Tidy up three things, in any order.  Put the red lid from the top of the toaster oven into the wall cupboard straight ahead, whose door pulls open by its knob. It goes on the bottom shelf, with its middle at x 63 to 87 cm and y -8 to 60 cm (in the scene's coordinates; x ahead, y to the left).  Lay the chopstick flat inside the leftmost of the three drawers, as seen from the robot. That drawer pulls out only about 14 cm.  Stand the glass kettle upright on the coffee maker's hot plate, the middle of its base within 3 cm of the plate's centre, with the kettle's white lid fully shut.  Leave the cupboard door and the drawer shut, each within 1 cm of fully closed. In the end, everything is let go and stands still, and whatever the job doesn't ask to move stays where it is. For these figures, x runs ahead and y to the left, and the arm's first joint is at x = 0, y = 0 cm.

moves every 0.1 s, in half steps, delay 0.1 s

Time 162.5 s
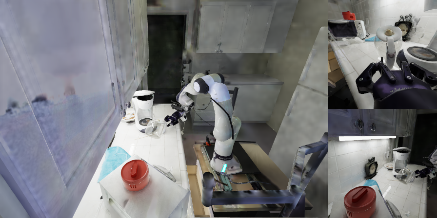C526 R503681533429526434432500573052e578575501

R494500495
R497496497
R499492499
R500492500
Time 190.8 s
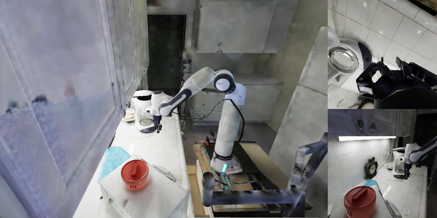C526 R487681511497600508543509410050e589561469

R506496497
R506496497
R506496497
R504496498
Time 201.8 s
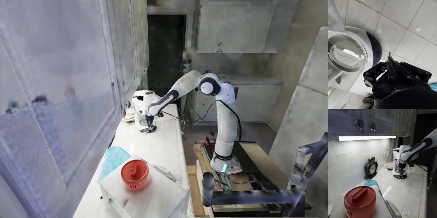C526 R472687520498600503542503409004e571568477

R613436487498514493496
R625452486498516493496
R632460484498516493496
R634462485498516493496
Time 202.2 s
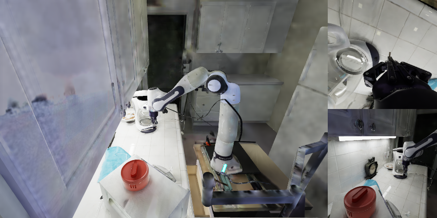C526 R482679520500600502535502406004e582564473

R637460485498516493496
R638460487501516493496
R637460485501516493496
R638460487501516493496
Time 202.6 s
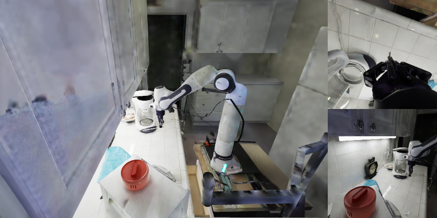C526 R495677519502600501528500404004e591561470

R640462488503516491496
R637462491504514493496
R637462491504514493496
R637464491504514493496
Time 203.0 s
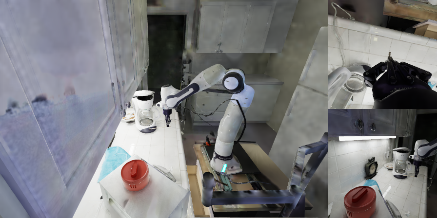C526 R509675519504600500519499402004e602559466

R631466491504514493496
R607470490504510493496
R596472491504510496496
R586474490504508496496
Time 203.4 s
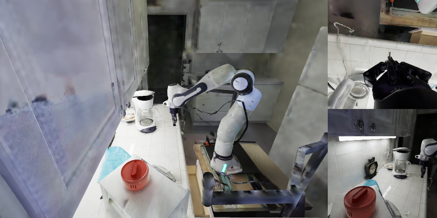C526 R524672518506600499512498401004e614559461

R582476491504508493496
R576478494504506493496
R569480496504504493496
R564480496504504496496
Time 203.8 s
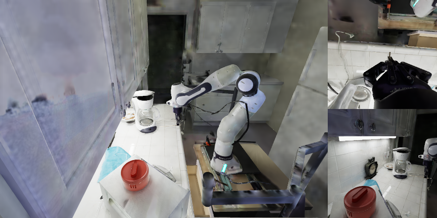C526 R530671518506600499508498400004e619560458

R559482495504504496496
R558482496504504496496
R556482495504504493496
R555482497504502493496
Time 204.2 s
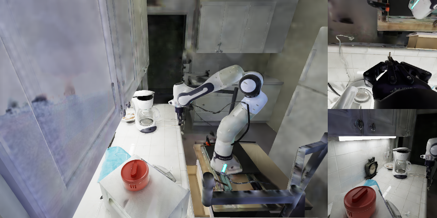C526 R534670518506600499506498400004e622560456

R549482497504502493496
R544484497504500496496
R538484497504500496496
R537486496504500496496
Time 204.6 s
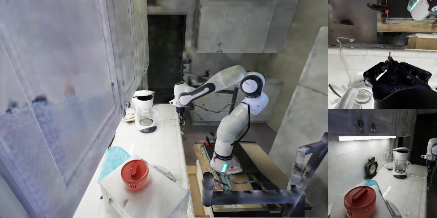C526 R536670518507600498505498400004e624561454

R535486497503500494496
R535486497503500494496
R530486498
R521490498
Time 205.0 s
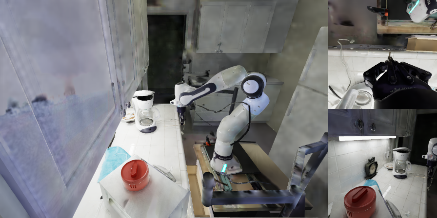C526 R539669517508600499505498400004e626561453

R510494498
hold
hold
R497502500
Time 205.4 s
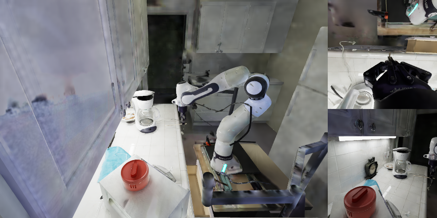C526 R541667517509600500505499400004e629562452

R496502502
R496502502
R496502502
R496502502
R497502503
R497502503
R497502503
R496500502
